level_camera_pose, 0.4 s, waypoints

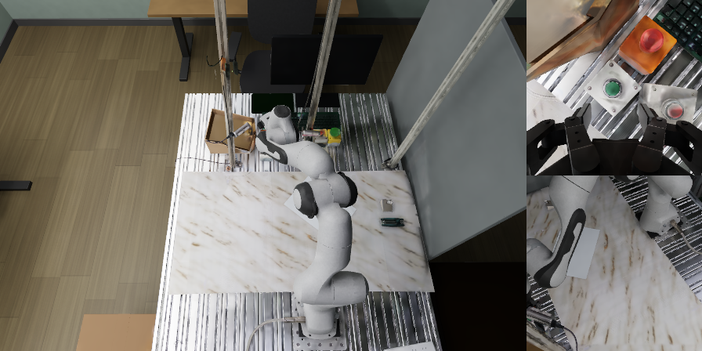R 38 1433 914, -12 98 13, 78 1 63, 55. Camera 1575, 0 89 46, 100 0 0
R509858478488598513578501563055

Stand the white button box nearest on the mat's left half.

R506859482489599513577500564055
